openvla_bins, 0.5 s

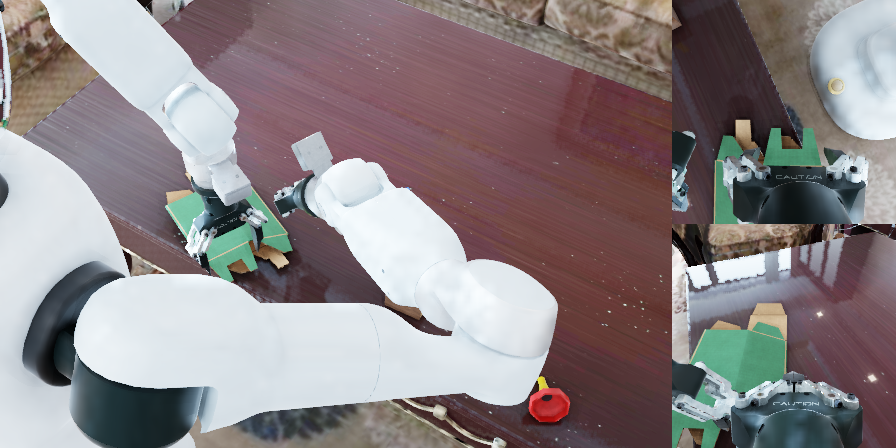R -94 -49 1325, -39 -3 92, 83 -43 34, 0. L -168 61 1275, 6 70 71, -84 42 -34, 88. Camera 1064, 0 -63 -78

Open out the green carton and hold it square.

122 115 127 128 129 129 0 116 101 118 119 153 114 255
